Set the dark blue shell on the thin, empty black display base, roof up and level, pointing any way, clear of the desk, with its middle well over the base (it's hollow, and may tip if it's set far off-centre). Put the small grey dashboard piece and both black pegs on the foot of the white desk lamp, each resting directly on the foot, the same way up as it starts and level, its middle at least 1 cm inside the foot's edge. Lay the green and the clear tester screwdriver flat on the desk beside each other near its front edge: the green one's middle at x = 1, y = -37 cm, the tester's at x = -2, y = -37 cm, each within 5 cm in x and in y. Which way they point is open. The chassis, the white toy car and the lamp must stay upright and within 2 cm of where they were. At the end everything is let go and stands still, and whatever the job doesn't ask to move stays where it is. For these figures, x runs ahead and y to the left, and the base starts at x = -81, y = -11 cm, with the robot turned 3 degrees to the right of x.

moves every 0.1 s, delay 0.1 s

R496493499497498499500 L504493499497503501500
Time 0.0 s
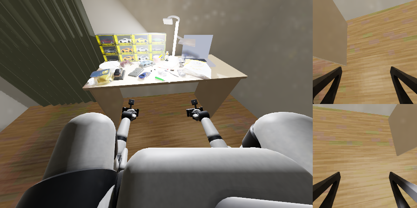C545 R585660386512567573598479503089e575604270 L441659386485566573598522501089e454604269

R490483501494494498500 L506485499493505502500
R487468500489489496500 L511471498487510504500
R485455500484485495500 L511458497483514505500
R486439500480481491500 L511442497480518509500
R487432498478478487500 L510436495477521512500
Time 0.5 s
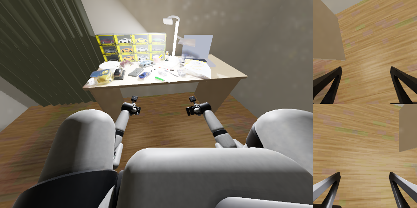C545 R579650381506582557595477523089e583596274 L448649382493581558595524479089e446597274

R492433497479478485500 L507437495478521514500
R499436496480480484500 L500438496480519516500
R501442495482483484500 L497444495482517517500
R502443497485484484500 L497445496484515516500
R498443499487484483500 L499443500486514516500
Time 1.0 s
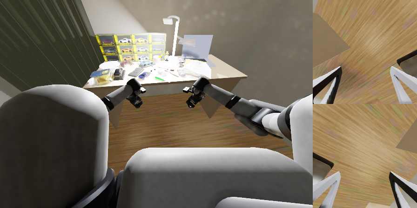C545 R573624376513596524572475565089e595560294 L456625375488596524572526435089e433562294

R496443500487484482500 L503441503488515517500
R493440500488482480500 L506439503489517519500
R489437499489480479500 L512438502489519520500
R490435493492484486500 L513435498492518516500
R491436488495488492500e483439481 L515432494494518512500
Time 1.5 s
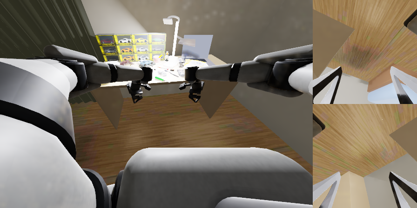C545 R571601370539592505541478589089e585523300 L457602369461592504541521411089e443523301

R493436485502498513500e518453466 L514433490501511490500e486448466
R494436484506507531500 L510435488506504470500e454465451
R506438484510511537500 L497437485507499461500
R512448478509510535500 L488443481505498461500
R509463476507507531500 L493456479503501465500
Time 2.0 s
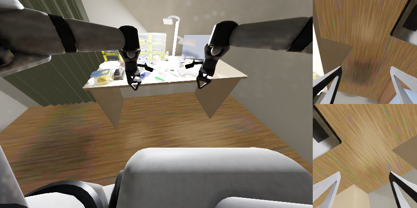C545 R565568362501599513548488587089e596505283 L466571363499599511532510406089e433504283

R510471478506506527500 L493464481502502470500
R508481484505504519500 L493476487502502479500
R507486490504503512500 L496483490502501486500
R504493496503501505500 L498492494500501493500
R500499498 L499496499
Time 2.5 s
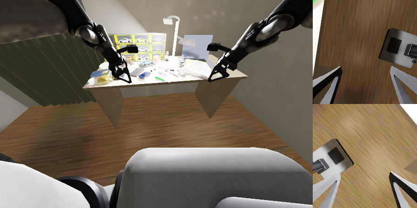C545 R567556354467592522557500582089e609504264 L465558355539591512531500405089e421503265

L499497502
L499497502
L498496502
L498496502
L499497502
L499497502
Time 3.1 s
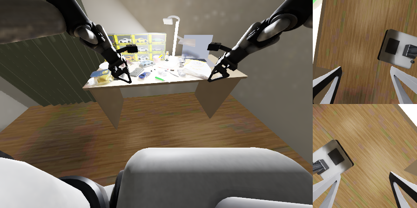C545 R567556354466591523556500583089e609504264 L465557354540591511530498405089e420503265

L499497502
L498496502
L499497502
L499497502
L499498502
L499497502
L499497502 B505501501
L498497502 B510501501
L498498501 B514502501
L498497502 B518502501
L499498502 B519502501
L499498502 B519502501
L499498501 B519503501
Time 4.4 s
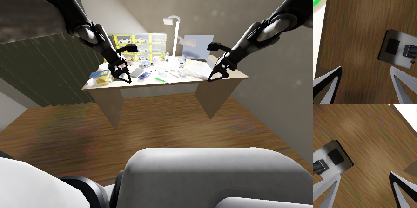C546 R569556350466591523556500583089e612505260 L467558350540591512531499405089e423504260

L499498501 B519503501
L499498502 B519503501
L499498502 B519503501
L499497502 B519503501
L499497501 B519503501
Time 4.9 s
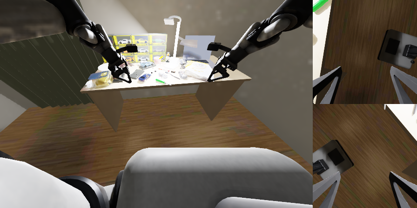C546 R563558352466591523556500583089e606506262 L462559352540591511530499405089e417505262

L499498501 B519503501
L499498501 B519502501
L499498502 B519502501
L499498502 B519502501
L499498501 B519503501
